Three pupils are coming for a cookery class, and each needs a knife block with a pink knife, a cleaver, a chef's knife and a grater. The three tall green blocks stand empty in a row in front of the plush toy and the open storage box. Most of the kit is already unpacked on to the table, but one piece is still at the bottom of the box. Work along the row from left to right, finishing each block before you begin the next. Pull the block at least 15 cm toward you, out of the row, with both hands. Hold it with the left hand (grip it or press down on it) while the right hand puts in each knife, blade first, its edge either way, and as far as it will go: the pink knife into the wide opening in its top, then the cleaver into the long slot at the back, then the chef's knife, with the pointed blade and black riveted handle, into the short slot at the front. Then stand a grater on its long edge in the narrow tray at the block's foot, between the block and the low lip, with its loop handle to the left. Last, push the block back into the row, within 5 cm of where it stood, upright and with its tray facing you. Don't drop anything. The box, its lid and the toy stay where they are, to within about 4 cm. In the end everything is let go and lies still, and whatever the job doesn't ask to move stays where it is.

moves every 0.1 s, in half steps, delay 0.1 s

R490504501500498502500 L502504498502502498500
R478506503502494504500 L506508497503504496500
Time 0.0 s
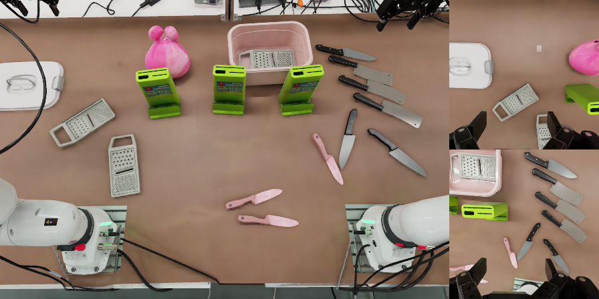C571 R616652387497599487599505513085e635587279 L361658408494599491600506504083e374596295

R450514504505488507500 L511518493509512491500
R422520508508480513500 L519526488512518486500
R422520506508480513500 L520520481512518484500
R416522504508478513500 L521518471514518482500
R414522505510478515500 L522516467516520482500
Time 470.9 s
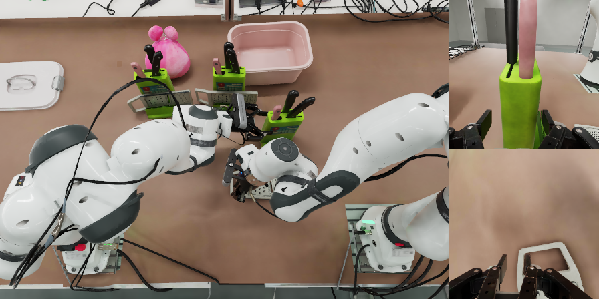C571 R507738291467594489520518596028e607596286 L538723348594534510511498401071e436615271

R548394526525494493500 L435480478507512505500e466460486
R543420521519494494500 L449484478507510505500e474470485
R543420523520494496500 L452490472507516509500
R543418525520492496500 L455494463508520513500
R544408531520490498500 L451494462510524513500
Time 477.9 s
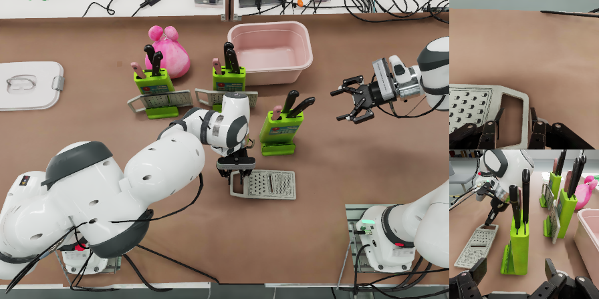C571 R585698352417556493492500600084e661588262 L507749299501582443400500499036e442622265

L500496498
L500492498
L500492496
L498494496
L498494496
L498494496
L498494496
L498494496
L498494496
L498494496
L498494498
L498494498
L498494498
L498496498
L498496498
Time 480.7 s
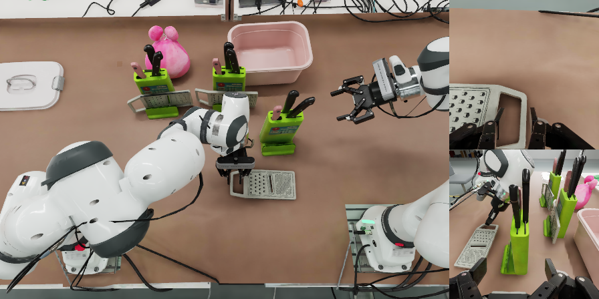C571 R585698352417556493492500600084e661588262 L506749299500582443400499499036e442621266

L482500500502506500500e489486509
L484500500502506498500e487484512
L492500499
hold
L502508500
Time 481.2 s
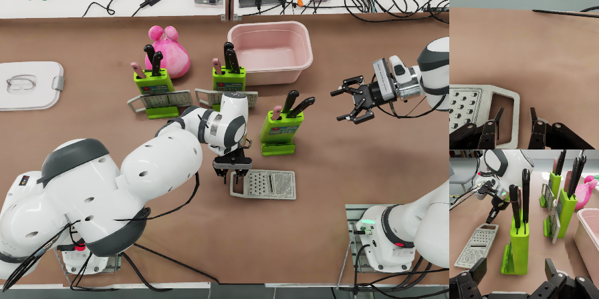C571 R585698352417556493492500600084e661588262 L503748299498582443400499501036e441620266

L504518501
L504518501
L504520501
L504524503
L506522503e504508516
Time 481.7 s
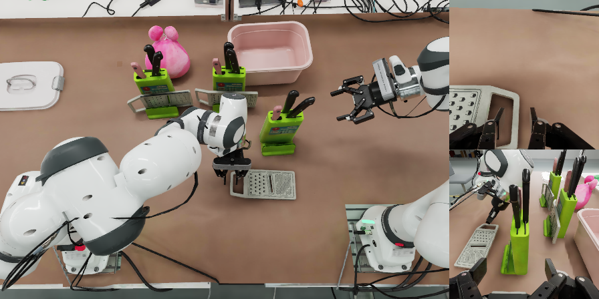C571 R585698352417556493492500600084e661588262 L503749298499582443400499502036e441620267

L506526503e506512517
L507528505
L505522505
L505524507
L507528507
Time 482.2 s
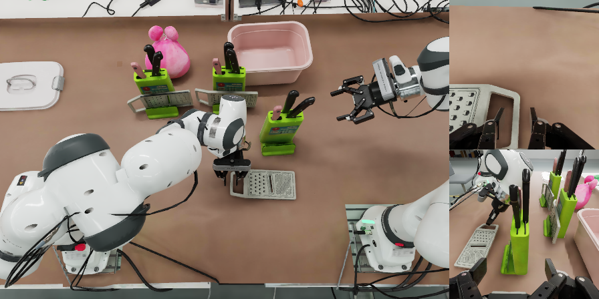C571 R585698352417556493492500600084e661588262 L503751298499582443400500501036e441620268

L507528505
L505526505
L505524507
L505524509
L505524509
L505524509
L505522507
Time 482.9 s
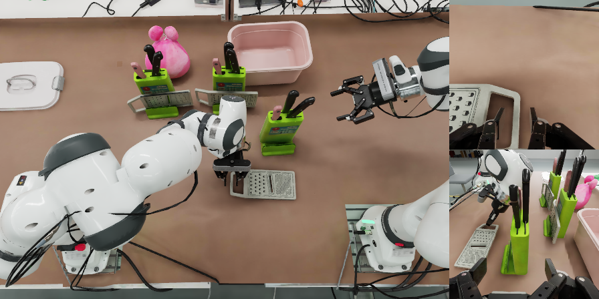C571 R585698352417556493492500600084e661588262 L503753298499582443400500502036e441621269

L507518505
L509510505
L513504504
L512498502
L510496501
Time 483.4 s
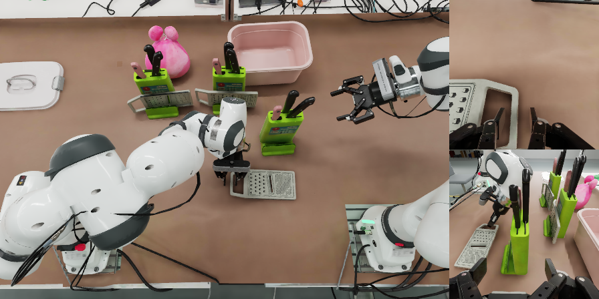C571 R585698352417556493492500600084e661588262 L503755299498583444400500503036e442622269

L506496497
L501498496
L500498496
L498498496
L498498496
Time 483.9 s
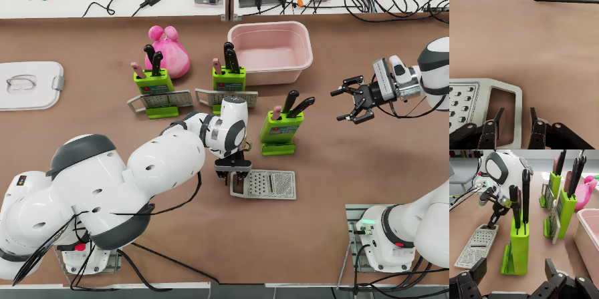C571 R585698352417556493492500600084e661588262 L504755299499583444400501502036e443622269

L498498496
hold
hold
hold
hold
L498500500500500500463
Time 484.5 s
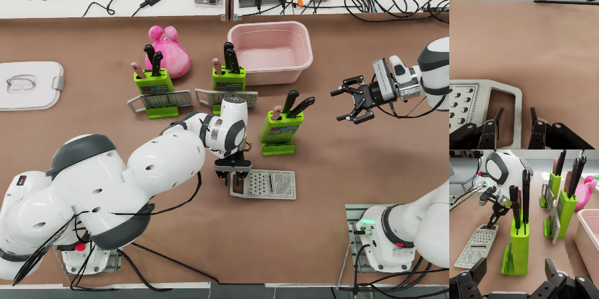C571 R585698352417556493492500600084e661588262 L504755299499582443400500502036e443622269

L498500500500500500463
L498500500500500500463
L498500500500500500478
L498500500500500500490
L498500500500500500490
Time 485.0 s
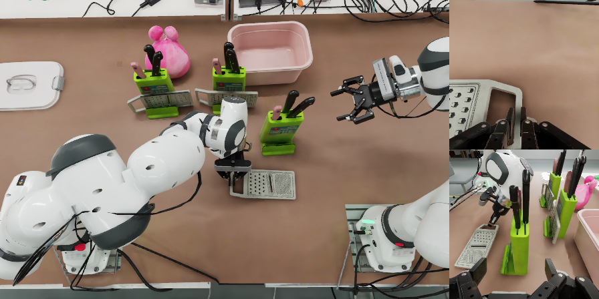C571 R585698352417556493492500600084e661588262 L504755299499582443400500502010e442621268

L498500500500500500490
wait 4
L498492500
L500484500
L498460500502500500490
L498436500506500499490
L494400499516502496490
L487370494523504493490
L475350491535504490490
L466344488543502487490
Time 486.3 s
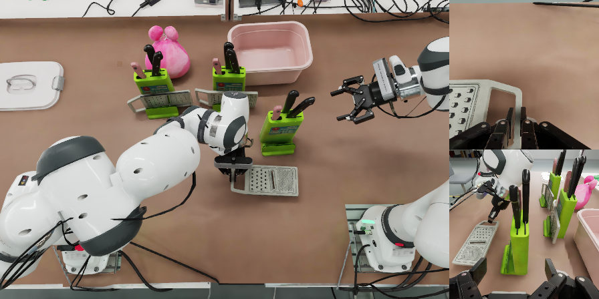C571 R585698352417556493492500600084e661588262 L505740303501589455400503505010e433612264

L460350487546502484490
L456362485546502482490
L463384491546504482490
L471400494546504482490
L486420500546502482490
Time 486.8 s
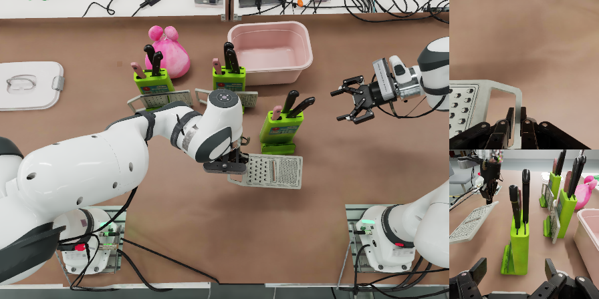C571 R585698352417556493492500600084e661588262 L500718307506599488401507509010e410595260

L499432504546502482490
L513448506544502482490
L526458511544502482490
L536468516546502484490
L545476519549502486490
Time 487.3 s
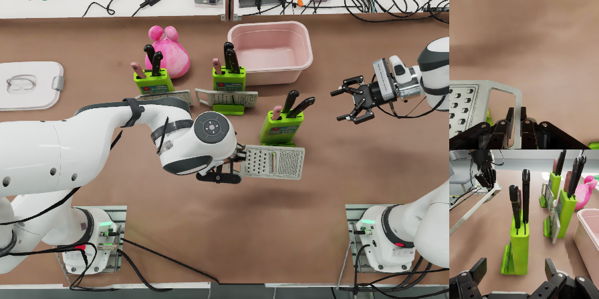C571 R585698352417556493492500600084e661588262 L501710313510597520401508512010e398590264

L553486520549500488490
L557492521549500490490
L562502531552498494490
L569510538556496495490
L577514549558494497490e623552386
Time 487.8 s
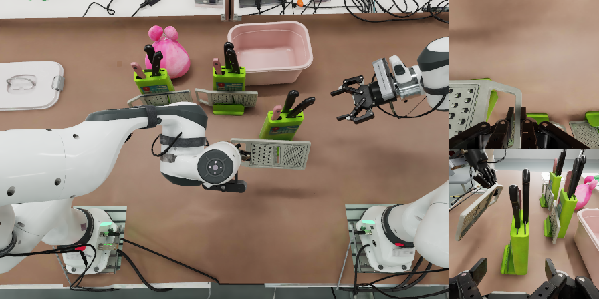C571 R585698352417556493492500600084e661588262 L505710319510588546401506510010e404593258

L584518556562492498490e637572368
L585524566563492500490
L586528574565490502490
L578536573557490501490
L567538566549492502490
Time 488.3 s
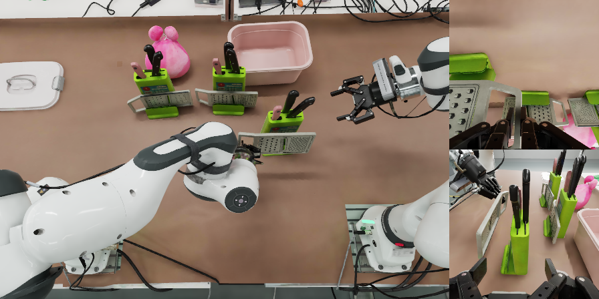C571 R585698352417556493492500600084e661588262 L512715329502572570400501503010e421602244

L555538556538494501490
L543526539526496499490
L538522528518498496490
L531518518511498495490
L528516513507498495490
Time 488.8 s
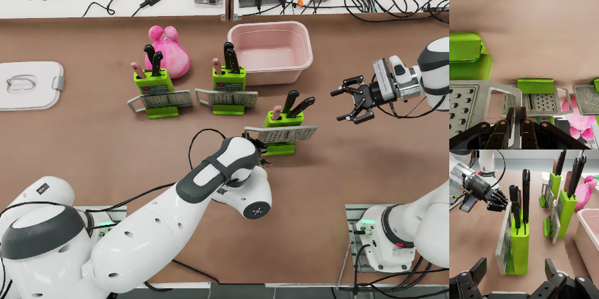C571 R585698352417556493492500600084e661588262 L516722338497559581400497499010e435616235

L528518511505500495490
L525518509505500495490
L525516505505500495490
L525518503505500493490
L526520501505500493490
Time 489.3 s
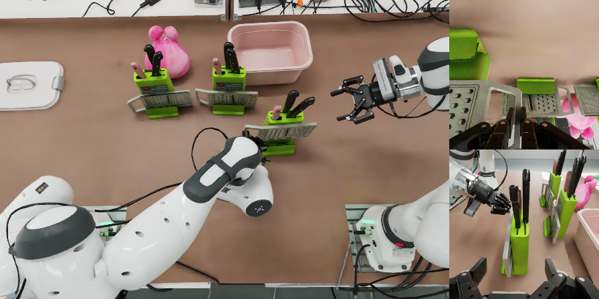C571 R585698352417556493492500600084e661588262 L516724340496558581400497497010e437619235

L526518499503502494490
L526514499503502494490
L526510499501502494490
L526508497501502494490
L526506497501502492490
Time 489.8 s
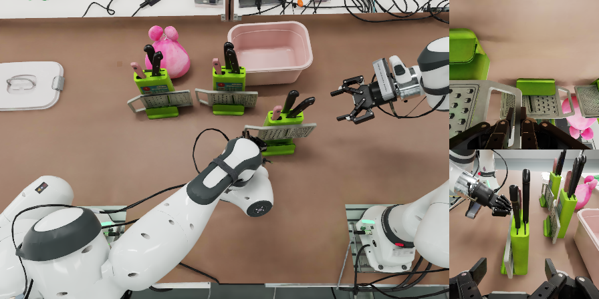C571 R585698352417556493492500600084e661588262 L517725340496557582400497497010e438621235

L524506497501502494490
L522506495501502494490
L516506498
L510504499
L504502500
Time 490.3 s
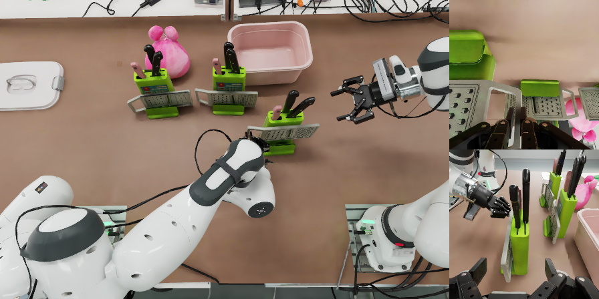C571 R585698352417556493492500600084e661588262 L520726340498557582400499498010e439622235

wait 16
L498504498
L498510498
L498514498
L498518498
L496524499
L496526499
L496532500
L496534502
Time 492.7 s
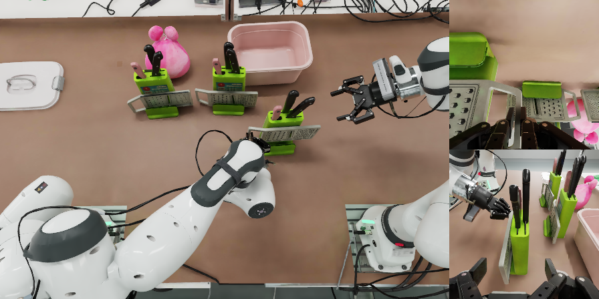C571 R585698352417556493492500600084e661588262 L520727340498557582400500498010e440623235

L496534502
L497536504
L497536504
L497536506
L499536506
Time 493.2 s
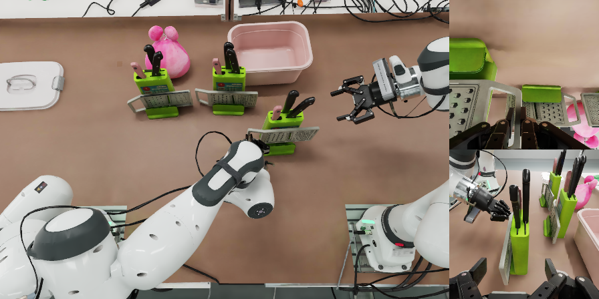C571 R585698352417556493492500600084e661588262 L520730339498558582400500498010e441623235

L499536506
L501534506
L501534506
L503536506
L503534508
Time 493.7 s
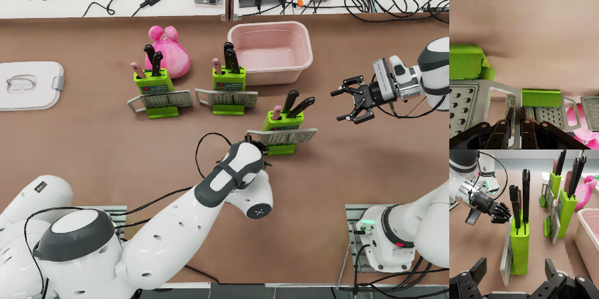C571 R585698352417556493492500600084e661588262 L519734339498558581400500498010e442625235

L503534508
L505534507
L505532507
L507534507
L507534507
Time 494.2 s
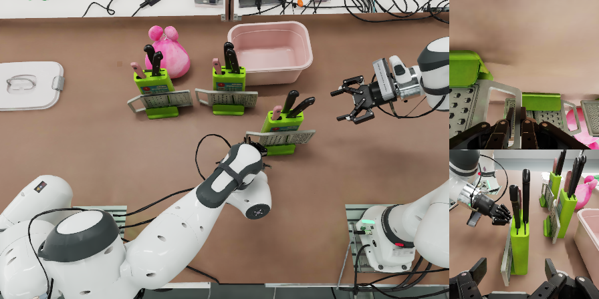C571 R585698352417556493492500600084e661588262 L518737339498558581400500498010e443627235

L509532509
L509534509
L509536509
L509534509
L509534509
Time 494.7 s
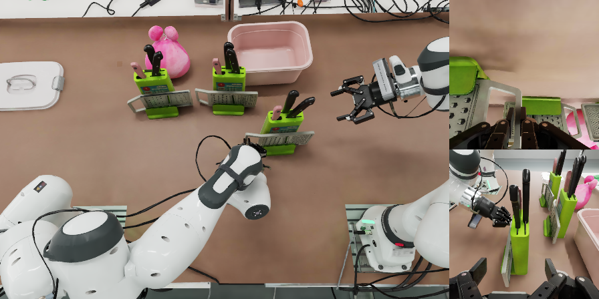C571 R585698352417556493492500600084e661588262 L518740339498558581400500498010e444629234

L509534509
L511532509
L509528509
L509524509
L509520509
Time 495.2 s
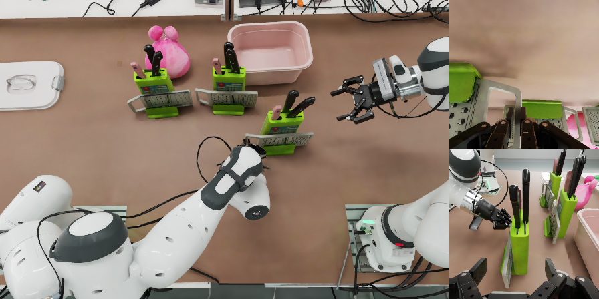C571 R585698352417556493492500600084e661588262 L518742339498558581400500498010e445631234

L509518507
L509518507
L507516507
L505514505
L500500500500500500490
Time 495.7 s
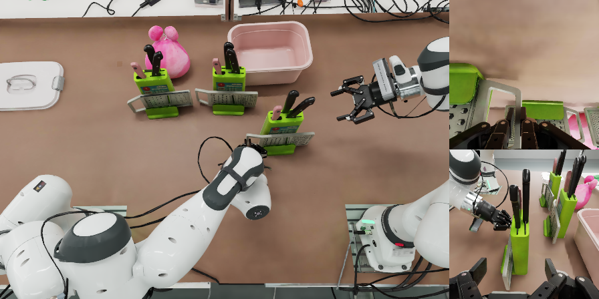C571 R585698352417556493492500600084e661588262 L520743340498557582400501498010e445632234

L500500500
hold
hold
R492508499 L498500500500500500522
R482514498 L498500500500500500522
R457530495 L498500500500500500522
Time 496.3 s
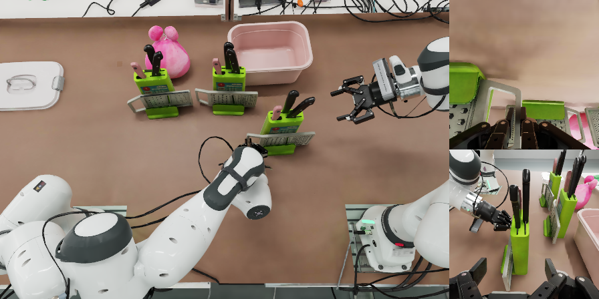C571 R584698352417556493492501600084e661588263 L520743340498557582400501497024e446632234

R433544494 L498500500500500500514
R437546496
R433560496 L499496494
R432568500 L499492488
R442562503 L499490488
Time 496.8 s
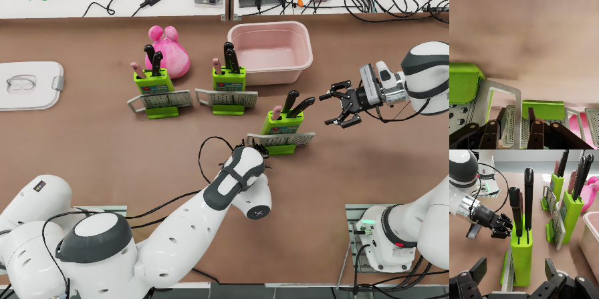C571 R572703349416554493493502600084e656587268 L520743340498557582400501497032e445632234

R440566505503498494500 L498478470
R437566510505498495500 L498466452
R435564514505498495491 L496452438
R435566514505498495491 L491442429
R448558517505498493491 L484446437
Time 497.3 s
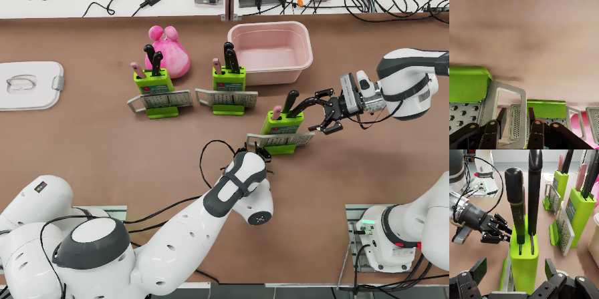C571 R562711347416554493493502600075e645586275 L524739333500556583400502499032e444631231

R458548517505498495500 L476454451
R472534518504498498492 L468470470496496502500
R482524518504500500492 L464480482494496503500
R488516518504500501492 L464486488495496505500
R490512517 L467488490497496504500
